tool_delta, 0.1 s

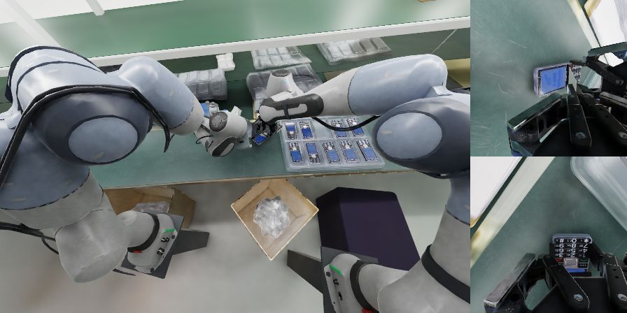R 131 697 527, -4 100 -3, 69 0 -73, 50. L 71 634 475, 45 78 43, 56 -62 54, 3. Camera 714, -7 88 47, 100 8 0

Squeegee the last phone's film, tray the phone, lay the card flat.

R500500500500500500459 L499490520499500500497
